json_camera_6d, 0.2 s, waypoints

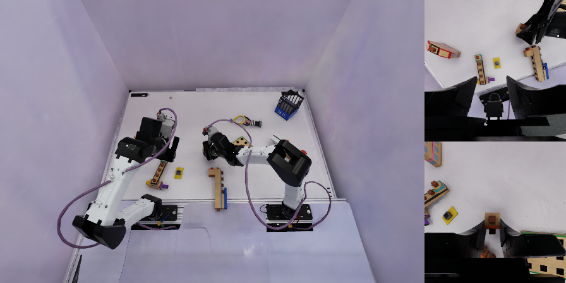R -29 53 1021, -59 -17 79, 77 -42 48, 31. L -194 48 829, 21 -3 98, 94 28 -19, 70. Camera 953, -2 -51 -86
{"right": {"position": [-0.029, 0.053, 1.021], "rotation": [-0.250, -0.893, -0.375, 0.769, -0.418, 0.484], "gripper": 0.031}, "left": {"position": [-0.194, 0.048, 0.829], "rotation": [0.269, -0.959, -0.088, 0.941, 0.281, -0.188], "gripper": 0.070}}

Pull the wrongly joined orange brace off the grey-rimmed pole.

{"right": {"position": [-0.054, 0.027, 1.017], "rotation": [-0.273, -0.746, -0.608, 0.723, -0.575, 0.382], "gripper": 0.000}, "left": {"position": [-0.194, 0.048, 0.829], "rotation": [0.270, -0.959, -0.089, 0.941, 0.282, -0.188], "gripper": 0.070}}
